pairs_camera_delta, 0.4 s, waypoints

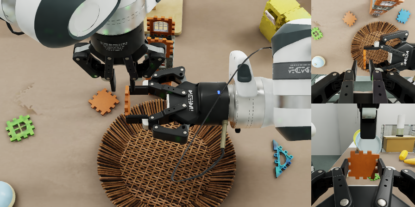R -41 2 787, -100 1 0, -1 -86 50, 54. L -52 -33 740, 1 52 86, 100 1 -1, 28. Camera 867, 0 -51 -86

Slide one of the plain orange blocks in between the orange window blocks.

R: position x=-3 y=+0 z=+2 rotation rx=+0.0 ry=-0.5 rz=+0.1 grip=-40 | L: position x=-2 y=+5 z=+0 rotation rx=+1.1 ry=-1.0 rz=-1.1 grip=+1
